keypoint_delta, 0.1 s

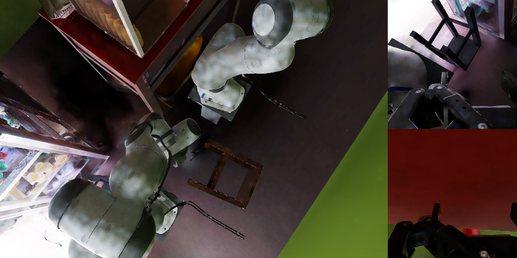R -51 825 882, -43 87 24, -49 0 -87, 88. L -208 1150 52, -62 72 -31, -6 35 93, 69. Camera 1686, 0 99 17, 100 0 0

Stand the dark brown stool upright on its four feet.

L547518482506503530467492526
